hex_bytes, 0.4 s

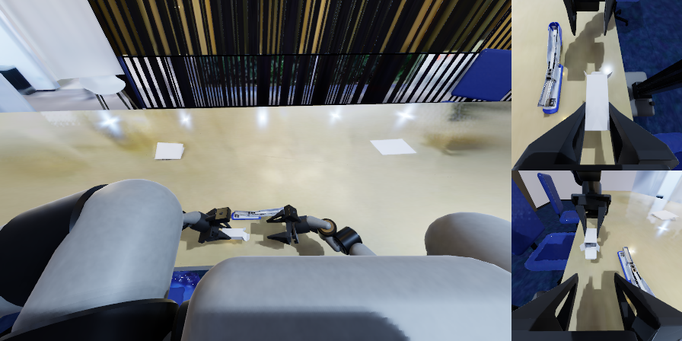R 51 588 276, -95 31 1, 1 -1 100, 57. L -99 596 263, 70 71 -1, -1 -1 -100, 31. Base. Camera 672, 0 72 69, 100 0 0

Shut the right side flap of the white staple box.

77871D88280884C8285C58B781F8E57FD802800C6B800800800
